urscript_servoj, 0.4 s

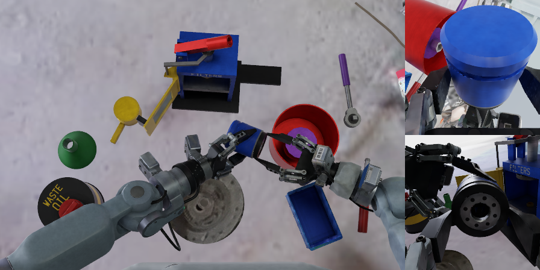R joints -83 51 16 87 32 22 -54, 313 -110 244, 40 90 -14, 90 -42 -13, 61. L joints 62 -49 28 -106 -133 -1 -1, 327 -81 239, 49 -79 -37, 50 -9 86, 66. Camera 127 26 1329, 19 0 -98, 0 -100 0
servoj([-1.4558, 0.8858, 0.2779, 1.5238, 0.5571, 0.3842, -0.9473]) # right
rq_move(101) # right
servoj([1.0800, -0.8518, 0.4908, -1.8442, -2.3251, -0.0231, -0.0235]) # left
rq_move(89) # left

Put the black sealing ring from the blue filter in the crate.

servoj([-1.5106, 0.8336, 0.3249, 1.5200, 0.6167, 0.4244, -0.9933]) # right
rq_move(204) # right
servoj([1.0798, -0.8520, 0.4914, -1.8444, -2.3250, -0.0242, -0.0238]) # left
rq_move(191) # left
